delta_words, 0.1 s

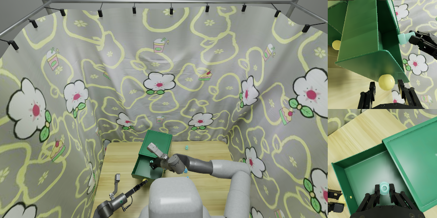R -63 993 467, -53 75 40, 60 0 80, 18. L -108 1065 367, 74 21 64, 34 -94 -8, 45. Camera 1257, 1 73 68, 100 -1 0

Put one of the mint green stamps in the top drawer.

R left 30 down 12 away 4 ccw 1 close 18 L right 0 tipaway 0 open 1
